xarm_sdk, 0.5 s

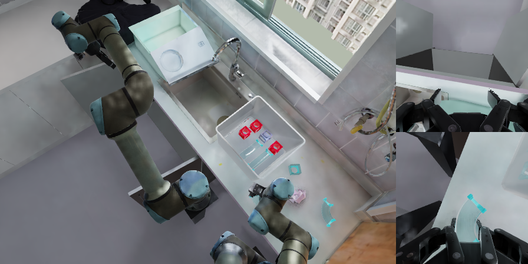R 208 -15 764, 0 0 -100, 93 36 0, 40. L 36 976 898, 33 -18 -93, -5 98 -20, 88. Camera -132 8 1928, 26 34 -91, 80 -60 0
right.set_servo_cartesian([208.4, -14.5, 763.6, 179.9, -0.2, 111.1])
right.set_gripper_position(384)
left.set_servo_cartesian([36.3, 976.1, 898.0, -167.6, 18.2, -173.1])
left.set_gripper_position(850)

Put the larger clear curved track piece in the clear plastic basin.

right.set_servo_cartesian([228.6, -6.7, 816.7, 180.6, 0.2, 111.5])
right.set_gripper_position(0)
left.set_servo_cartesian([36.3, 976.1, 898.2, -167.6, 18.2, -173.0])
